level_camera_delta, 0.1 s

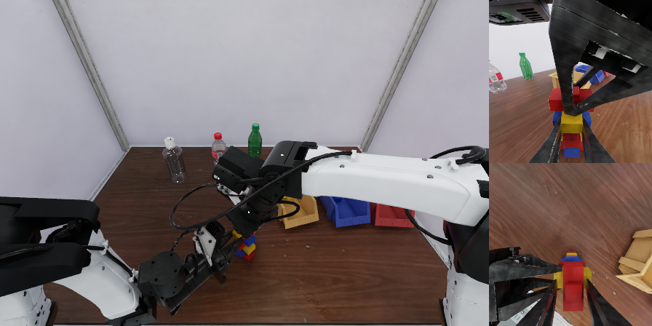R -1 435 293, -24 94 24, 72 0 70, 41. L -22 464 275, 71 4 70, 70 -1 -71, 25. Camera 575, 0 63 77, 100 0 0

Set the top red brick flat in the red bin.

R501500501500500500459 L500500500500500500475
